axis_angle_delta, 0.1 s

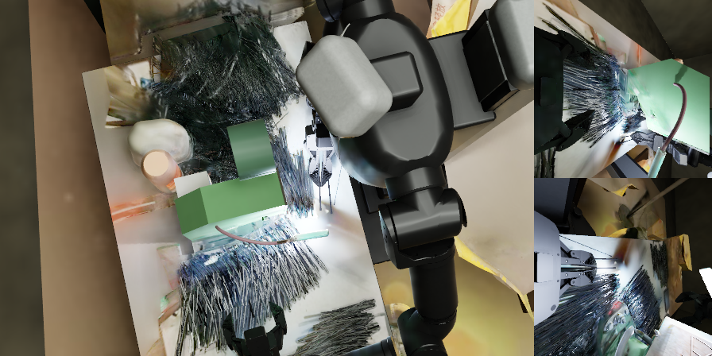R 100 40 11, 16 73 -67, 98 -21 0, 3. L 357 308 108, 3 -75 -67, -100 -4 -1, 92. Camera 306 282 1739, -4 -16 -99, -97 24 0

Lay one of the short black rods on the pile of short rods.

right position: 0.2 -0.2 1.0; rotation: -0.98 -0.17 -0.09 0.5; gripper: 0.0
left position: 0.0 0.0 0.0
